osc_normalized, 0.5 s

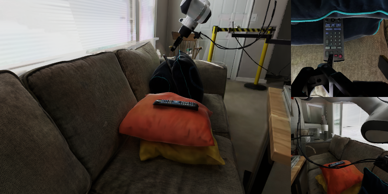R 725 -318 406, 47 20 -86, -29 95 6, 76. Camera 217 790 570, 51 -77 -40, -83 -55 1

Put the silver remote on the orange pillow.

[0.108, -0.084, -0.114, 0.016, -0.025, -0.003, -0.71]
